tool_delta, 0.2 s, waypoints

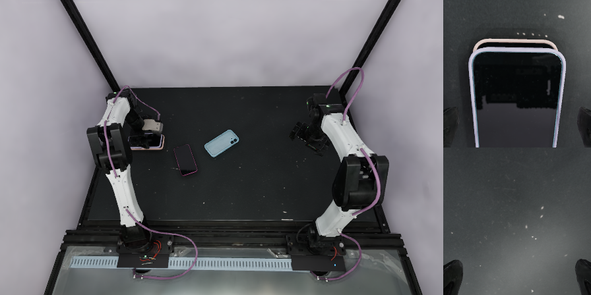R 301 815 498, 0 99 16, 81 10 -58, 93. L -352 889 595, 18 98 -2, 0 -2 -100, 92. Camera 940, -3 86 52, 100 3 0

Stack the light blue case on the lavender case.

R500499500501500501500 L571502486504500492501
